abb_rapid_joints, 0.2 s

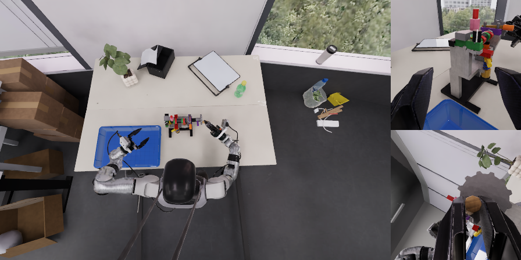R joints -27 -30 -10 16 91 55 39, 339 -102 182, 54 77 34, 49 4 -87, 13. L joints -35 111 -81 -13 -105 -58 -52, 256 218 199, 69 -72 -4, -72 -69 -1, 59. Camera 19 -43 1053, 30 0 -95, 3 -100 1
T_ROB_R: MoveAbsJ [-27.4,-30.1,-10.0,16.1,91.4,54.9,39.3], vmax, fine, tool0;
T_ROB_R: g_MoveTo 13.3;
T_ROB_L: MoveAbsJ [-34.9,111.1,-81.3,-12.6,-105.2,-58.3,-51.5], vmax, fine, tool0;
T_ROB_L: g_MoveTo 59.1;

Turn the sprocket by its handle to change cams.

T_ROB_R: MoveAbsJ [-27.5,-30.1,-10.0,16.1,91.4,54.9,39.4], vmax, fine, tool0;
T_ROB_R: g_MoveTo 30.0;
T_ROB_L: g_MoveTo 60.0;
